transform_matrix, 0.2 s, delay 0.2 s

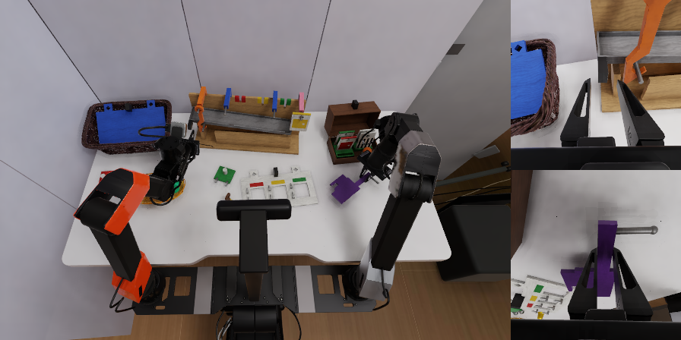R 321 -377 40, -10 13 -99, -79 -62 0, 16. L 449 217 137, 96 -6 -26, -9 -99 -11, 28. Camera -113 -1 855, 50 -1 -87, -1 -100 0
right matrix: 0.607 -0.788 -0.099 0.321 -0.778 -0.615 0.128 -0.377 -0.162 -0.001 -0.987 0.040; gripper: 0.016
left matrix: 0.247 -0.091 0.965 0.449 -0.125 -0.990 -0.061 0.217 0.961 -0.106 -0.256 0.137; gripper: 0.028

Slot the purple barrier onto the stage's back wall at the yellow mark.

right matrix: 0.546 -0.835 -0.066 0.321 -0.818 -0.549 0.174 -0.354 -0.182 -0.041 -0.983 0.055; gripper: 0.000
left matrix: 0.208 -0.105 0.972 0.434 -0.237 -0.970 -0.054 0.207 0.949 -0.219 -0.227 0.146; gripper: 0.040
